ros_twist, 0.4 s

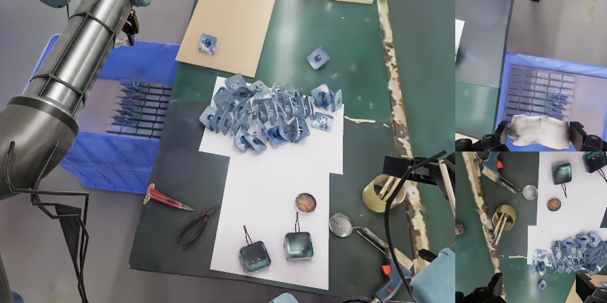R 374 -314 434, 50 0 -87, -1 100 0, 87. L 750 364 240, 0 0 -100, -17 99 0, 76. Camera 126 -41 902, 44 7 -89, 15 -99 0

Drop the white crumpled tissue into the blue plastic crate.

right_twist: {linear: {x: 0.000, y: 0.000, z: 0.000}, angular: {x: 0.00, y: 0.00, z: 0.00}}
right_gripper: {position: 0.087}
left_twist: {linear: {x: 0.000, y: 0.000, z: 0.000}, angular: {x: 0.00, y: 0.00, z: 0.00}}
left_gripper: {position: 0.076}
